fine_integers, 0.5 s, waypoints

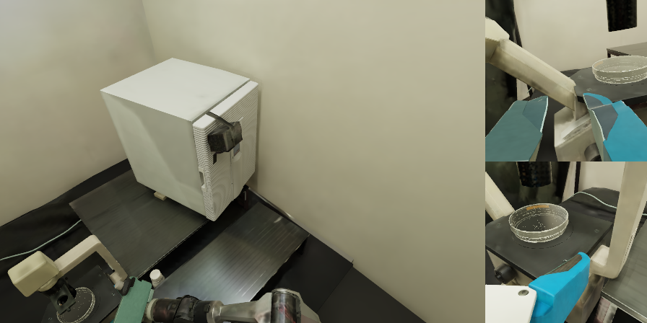R 537 70 203, 83 48 -30, 51 -86 4, 128. L 509 233 210, 100 -9 3, -8 -98 -15, 43. Camera 34 5 1041, 50 -56 -66, -76 -65 -1
53706,7022,20258,-22387,-6475,-16552,12804,50854,23314,20986,-21380,2587,-22236,4278

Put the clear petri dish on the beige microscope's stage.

51795,6479,24136,-21750,-6526,-17194,12872,50854,23314,20998,-21369,2587,-22247,4227
